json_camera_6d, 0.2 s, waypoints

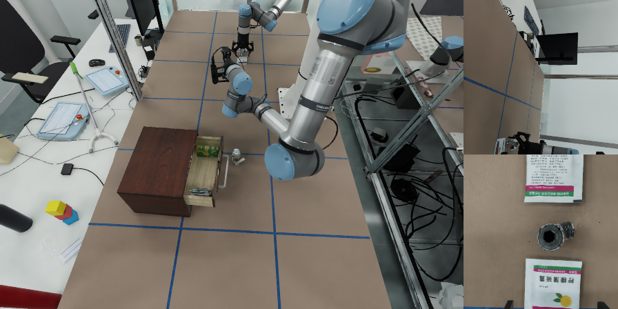R 75 -698 1677, -1 58 81, 100 5 -3, 88. L -40 -462 1159, -28 -61 74, -7 -76 -65, 88. Camera 1008, 0 -58 -82
{"right": {"position": [0.075, -0.698, 1.677], "rotation": [0.053, -0.812, 0.581, 0.999, 0.047, -0.025], "gripper": 0.088}, "left": {"position": [-0.040, -0.462, 1.159], "rotation": [-0.957, 0.235, -0.170, -0.071, -0.759, -0.647], "gripper": 0.088}}

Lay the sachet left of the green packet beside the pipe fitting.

{"right": {"position": [0.076, -0.741, 1.619], "rotation": [0.054, -0.812, 0.581, 0.999, 0.048, -0.026], "gripper": 0.088}, "left": {"position": [-0.040, -0.462, 1.159], "rotation": [-0.957, 0.235, -0.171, -0.071, -0.759, -0.647], "gripper": 0.087}}
